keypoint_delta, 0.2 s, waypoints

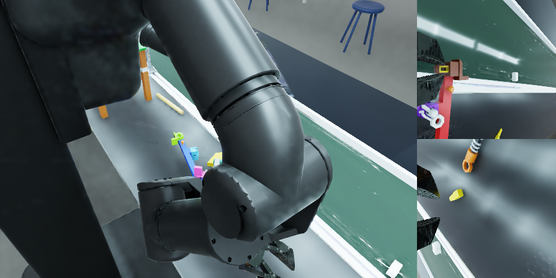R 175 654 301, 70 70 -13, 39 -23 89, 29. L 190 621 664, 54 58 -61, -75 -1 -66, 14. Camera 717, 0 66 75, 100 0 0

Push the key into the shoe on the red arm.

R450526495527469486508492504 L500500500510500509490500491
